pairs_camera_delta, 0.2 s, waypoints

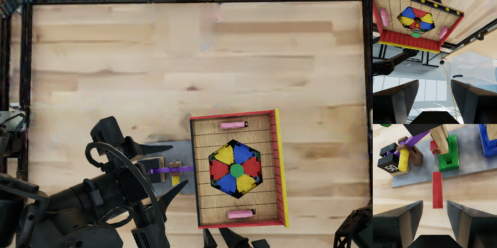R 61 236 780, -34 -59 73, 92 -5 38, 33. L -20 63 504, 78 -29 56, -41 -91 10, 50. Camera 870, -3 -5 -100

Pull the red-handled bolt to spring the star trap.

R: position x=+4 y=+8 z=-11 rotation rx=-1.0 ry=-0.6 rz=+0.0 grip=+1 | L: position x=+0 y=+0 z=+0 rotation rx=+0.0 ry=+0.0 rz=+0.1 grip=+1
